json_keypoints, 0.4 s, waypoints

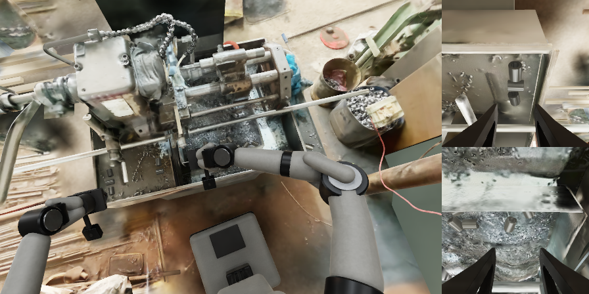R 472 -35 155, 30 -5 -95, 13 99 -1, 42. L 448 335 209, 28 -3 -96, 12 99 1, 35. Camera 256 -22 986, 26 -10 -96, -35 -94 0
{"right": {"points": [436.1, -29.7, 269.4, 467.7, -65.8, 155.2, 476.0, -4.6, 154.8]}, "left": {"points": [413.8, 338.1, 323.7, 451.2, 362.0, 208.9, 444.5, 307.6, 208.4]}}

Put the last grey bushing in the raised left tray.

{"right": {"points": [480.8, -52.6, 244.4, 512.8, -88.6, 130.1, 520.9, -26.6, 129.9]}, "left": {"points": [416.2, 337.3, 324.7, 451.8, 361.7, 209.4, 445.6, 306.9, 209.1]}}
